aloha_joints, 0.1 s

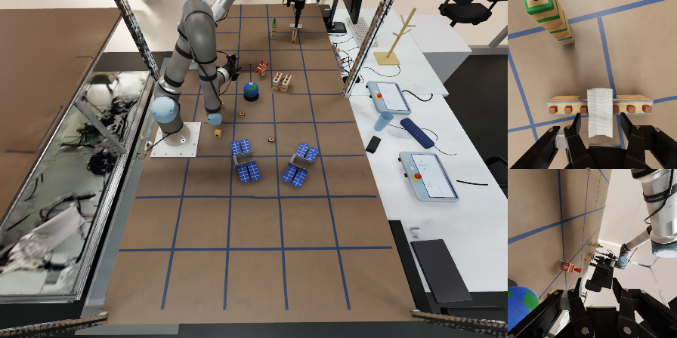R joints 103 -55 147 -255 -41 -119, 342 49 191, 43 88 -20, -14 29 95, 55. L joints -59 -142 -54 -73 90 -138, 767 674 85, 0 1 -100, 20 98 1, 68. Camera 434 -1131 991, -1 49 -87, 100 -1 -1
[-1.033, -2.473, -0.947, -1.269, 1.578, -2.406, 0.77, 1.798, -0.957, 2.573, -4.448, -0.707, -2.078, 0.63]

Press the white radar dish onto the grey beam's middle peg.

[-1.033, -2.473, -0.943, -1.275, 1.578, -2.406, 0.77, 1.798, -0.957, 2.573, -4.448, -0.707, -2.078, 0.63]
